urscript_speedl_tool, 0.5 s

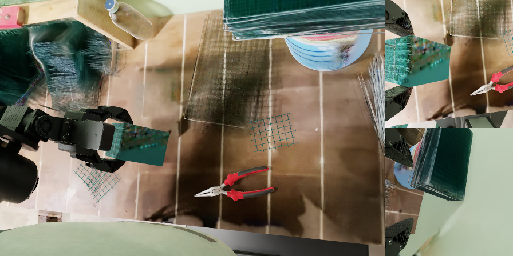R 133 511 204, -19 59 78, 98 2 22, 92. L -435 692 89, 18 98 -4, -19 -1 -98, 80. Camera 805, -37 92 15, 93 38 0

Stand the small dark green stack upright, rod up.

speedl(in_tool([0.000, 0.000, 0.000, 0.00, 0.00, 0.00]), a=5) # right
rq_move(0) # right
speedl(in_tool([-0.073, -0.009, 0.003, 0.00, -0.76, 0.00]), a=5) # left
rq_move(76) # left
